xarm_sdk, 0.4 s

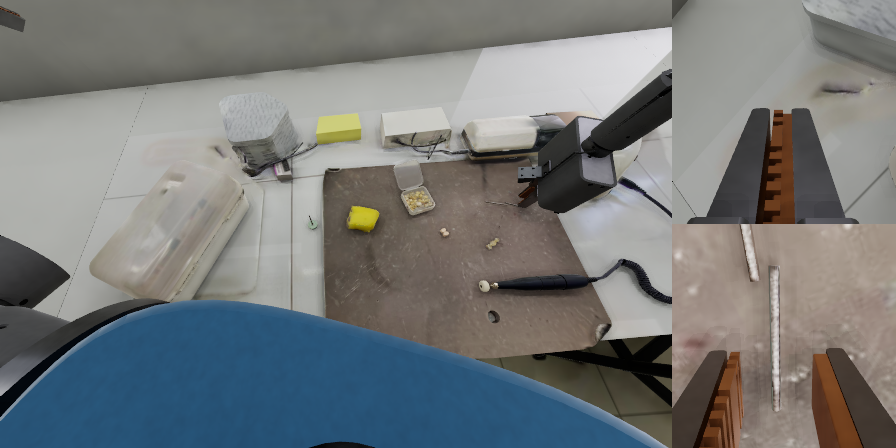R 483 -291 43, 0 1 -100, 100 -9 0, 16. L 372 481 365, 65 0 -76, -40 -85 -33, 0. Base. Head 15 66. Camera 147 17 486, 39 15 -91, 24 -97 -6
right.set_servo_cartesian([482.9, -291.1, 43.4, 179.9, -0.3, 84.6])
right.set_gripper_position(203)
left.set_servo_cartesian([371.7, 480.5, 364.8, -156.4, -33.6, -38.7])
left.set_gripper_position(0)
base.move(0.0, 0.0, 0.0)
head.move(14.5, 65.9)

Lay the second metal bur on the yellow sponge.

right.set_servo_cartesian([480.6, -293.8, 27.6, 180.2, -0.3, 84.8])
right.set_gripper_position(177)
left.set_servo_cartesian([371.6, 480.5, 364.9, -156.4, -33.5, -38.6])
